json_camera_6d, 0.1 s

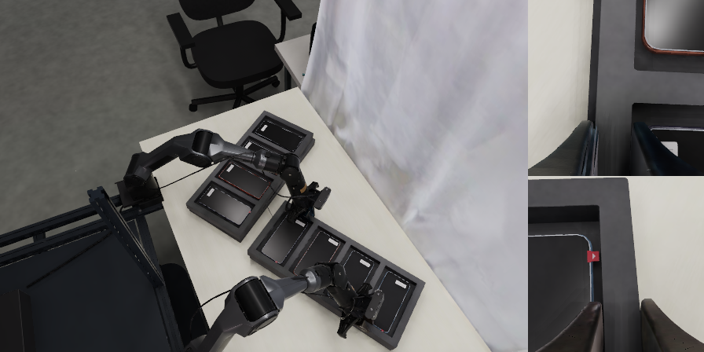R 284 412 1082, 54 74 40, -56 67 -48, 18. L 146 130 1266, 32 70 64, -56 68 -47, 19. Camera 1200, 0 -55 -84
{"right": {"position": [0.284, 0.412, 1.082], "rotation": [0.630, -0.033, -0.776, -0.562, 0.670, -0.485], "gripper": 0.018}, "left": {"position": [0.146, 0.130, 1.266], "rotation": [0.764, 0.207, -0.611, -0.561, 0.681, -0.470], "gripper": 0.019}}

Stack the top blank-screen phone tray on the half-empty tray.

{"right": {"position": [0.290, 0.411, 1.078], "rotation": [0.602, -0.048, -0.797, -0.563, 0.682, -0.467], "gripper": 0.000}, "left": {"position": [0.149, 0.129, 1.261], "rotation": [0.746, 0.193, -0.637, -0.568, 0.683, -0.458], "gripper": 0.000}}
